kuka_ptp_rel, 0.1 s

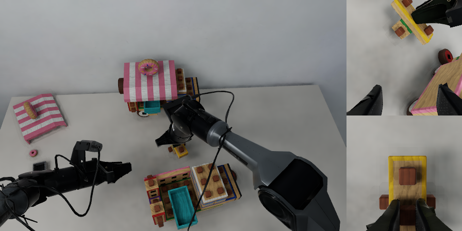R joints 39 119 -95 -6 55 18, 383 -13 84, 23 10 -97, 39 -92 0, 13. L joints 7 89 -31 -89 57 88, 285 140 127, 37 -79 -49, -41 -61 67, 45. Camera 14 15 800, 54 -3 -84, -5 -100 0

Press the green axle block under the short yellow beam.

R: PTP_REL {A1 -1.23, A2 0.21, A3 -0.22, A4 0.78, A5 -0.38, A6 -2.38}
R: GRIP(0.0)
L: GRIP(45.5)
